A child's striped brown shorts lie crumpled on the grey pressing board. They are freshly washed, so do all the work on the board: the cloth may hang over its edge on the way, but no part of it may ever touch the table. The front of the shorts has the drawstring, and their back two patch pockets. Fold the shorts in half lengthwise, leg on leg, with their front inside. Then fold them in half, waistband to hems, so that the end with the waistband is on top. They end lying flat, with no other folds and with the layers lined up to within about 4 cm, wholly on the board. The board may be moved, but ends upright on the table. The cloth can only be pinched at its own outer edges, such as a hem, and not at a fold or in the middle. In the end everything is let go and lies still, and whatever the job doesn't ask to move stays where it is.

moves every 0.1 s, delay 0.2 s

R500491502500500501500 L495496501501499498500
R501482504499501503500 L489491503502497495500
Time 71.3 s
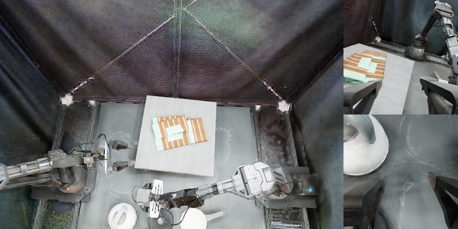C565 R470798284431571513512493599062 L466758323598514511486523596061

R502455511501501505495 L475478509507491489500
R502428519503502508495 L464468514512486485500
R504417529507503504494 L460464521516481490500
R507420537510503498500 L462465527518477497500
R510432549509503492494 L468468534513477509500
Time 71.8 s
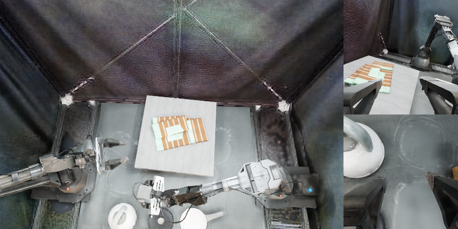C565 R471790287430569515513492599058 L459752325598503520480518596061

R512441557506504489500 L473464537507478515500
R515458567502504486494 L480465538500480520500
R510472546500503491500 L487474528498489517500
R510478547499501490500 L491480528494491518500
R505483526499499494500 L494481524493495513500
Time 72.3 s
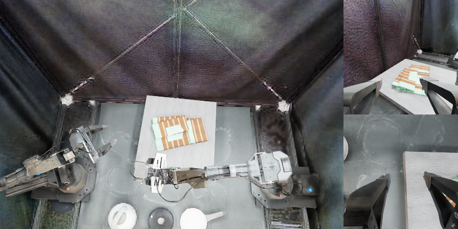C565 R477768311445579527512476596049 L445739341584512553448494585061

R508489540497498490500 L495481530488496513500
R505496529497498493500 L498480524489500508500
R509497545495497489500 L500476533486501512500
R511498554492493488493 L502471540486509509500
R515500567489490487493 L502471547487517507500
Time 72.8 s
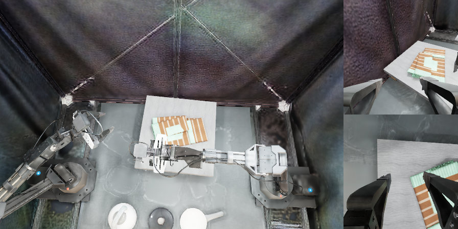C565 R482765325456587524507477597047 L442736352574537556444487582061

R516501573487488490493 L499472542491525493500
R516500571485486494500 L501475528494533483500
R513498560486484499495 L503478512499535472500
R511497553488483503500 L503480502501533466500
R507495540493490504500 L503483498502526467500
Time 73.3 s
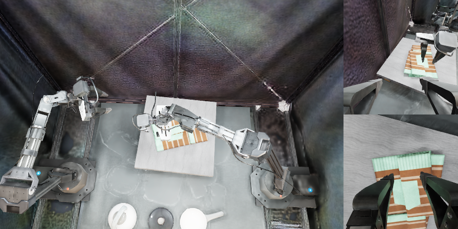C565 R490768355472596501484495599038 L442729369587545521476502597061

R505495530497497504500 L501486497502520470500
R501493517500500504500 L500490497501512478500
R499494509500499503500 L500492496501508484500
R498493504500499503500 L500493497502503491500
R498493501 L500494497502501495500
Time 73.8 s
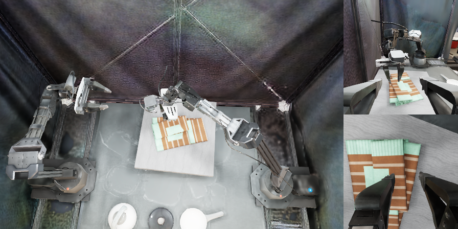C565 R494769371470595490475502597035 L443725370599506490509504599061

R498492501501500503500 L500494497502501497500
R498492500 L500495497
R499492500 L500495497
R499490499 L500494497
R499490499 L500495497
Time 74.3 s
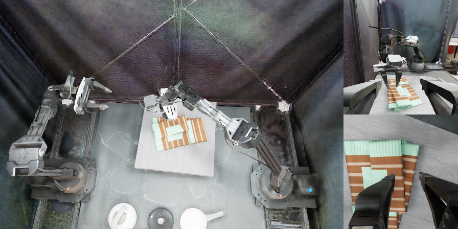C565 R494770371470595490475502597035 L443724370599500489511504599061

R499490500 L500496498
R500491500 L500498498
R499492501
R500495501
hold
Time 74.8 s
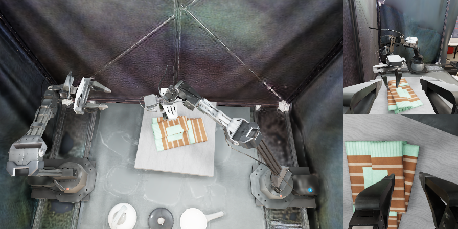C565 R494768371468594490474502597035 L443723369599499488512502599061

hold
hold
R500502500
hold
R500502500
hold
R500502500
R500502500
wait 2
R500502500
hold
R498504498503500498500
R496507496505500497500
R492513491510500494500
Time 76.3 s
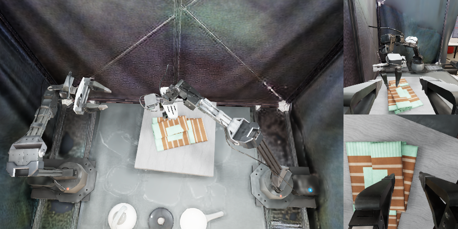C565 R494767372468594491475501597035 L443723369599499488512502599061

R488516484512499493500
R489511483510498495500
R491509486509499495500
R493506491509500495500
R494506492509500495500
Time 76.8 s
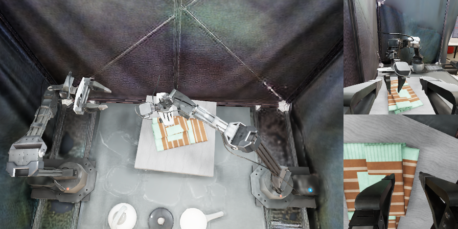C565 R491773369475597503474490596035 L443723369599499488512502599061

R493507490507500496500
R493509490504499498500
R494511492502499498500
R495513492
R494513492501500498500
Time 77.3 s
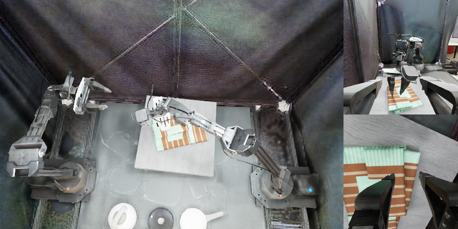C565 R489774367479597513474482595035 L443723369599499488512502599061

R494514491
R495513492
R497512493
R499511495
R499510495
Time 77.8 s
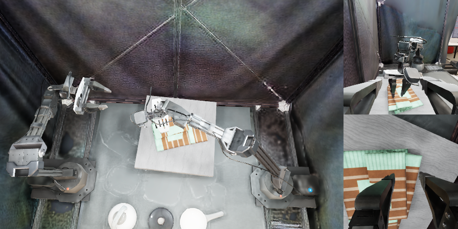C565 R488775366479597515474480595035 L443723369599499488512502599061

R499510495
R498507496
R499505498
R500503498
R500498500
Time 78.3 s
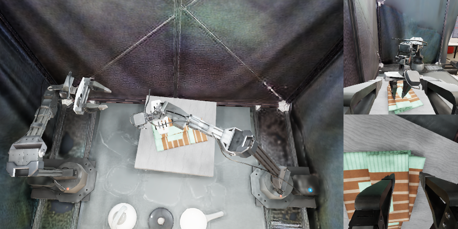C565 R487777365481597514474481595035 L443723369599499488512502599061

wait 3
R499502500
R497505501
R496508500
R496509500
R497507500
R498506500
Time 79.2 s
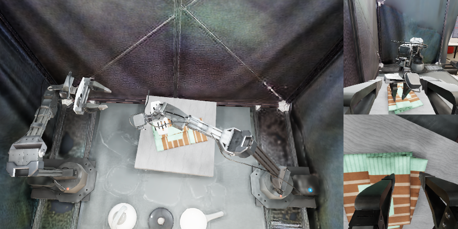C565 R487779365481597514474481595035 L443723369599499488512502599061

R499507500
R500508500
R500506500
R500504500500500499465
R501504500500500499465
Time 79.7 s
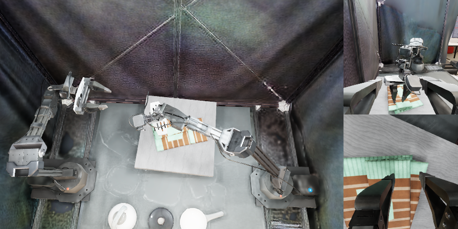C565 R486781365480597514474481595035 L443723369599499488512502599061

R500503500500500500478
R500502499500500500492
R500501499500500500492
R500500499500500500492
hold
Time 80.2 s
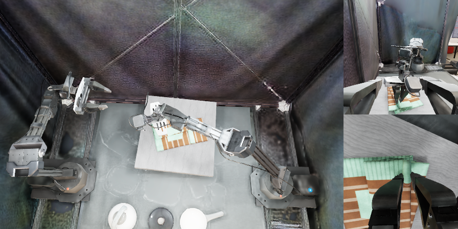C565 R486782365481597515474481595009 L443723369599499488512502599061

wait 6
R500498500
hold
R500498500
R500498500
hold
R500497500
R500498500
R500498500500500500526
R500498500500500500526
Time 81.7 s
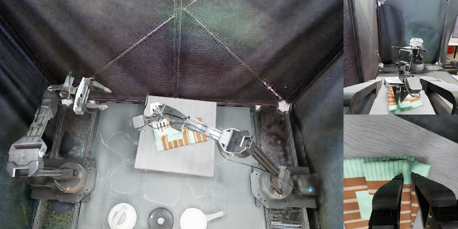C565 R486783365481597514474481595009 L443723369599499488512502599061

R500498500500500500520
R499498501
R499498500
hold
hold
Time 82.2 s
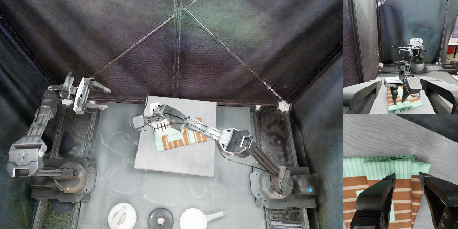C565 R486782365482597514474481595033 L443723369599499488512502599061

R500498500
R500497500
R500498499
R500497500
R500499500
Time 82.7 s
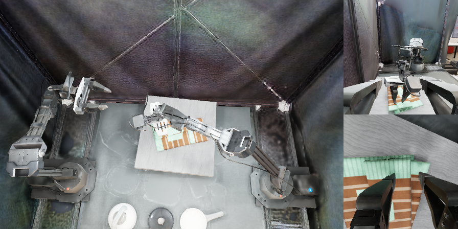C565 R486781365482597514474481595033 L443723369599499488512502599061

R500503500
R500504501
R500507501
R501506500
R502506500
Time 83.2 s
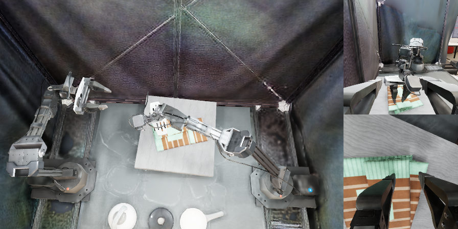C565 R486781365481597515474481595033 L443723369599499488512502599061

R502506500
R502506500
R502506500
R502505500
R501504500
R501502500
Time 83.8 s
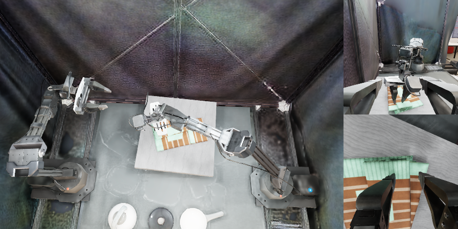C565 R486782365481597515474481595033 L443723369599499488512502599061

R501502501
hold
hold
R500500501500500500466
R500500501500500500466
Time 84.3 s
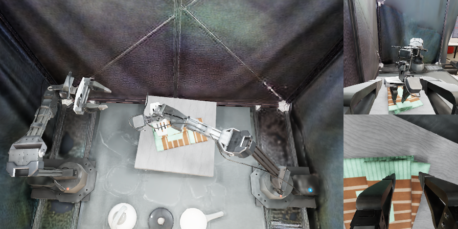C565 R486782365481597514474481595033 L443723369599499488512502599061

R500500501500500500480
R500500500500500500491
R500500500500500500491
R500500500500500500491
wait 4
R504494500
R508487499499500500491
R520466499495500506491
R529446499491500513491
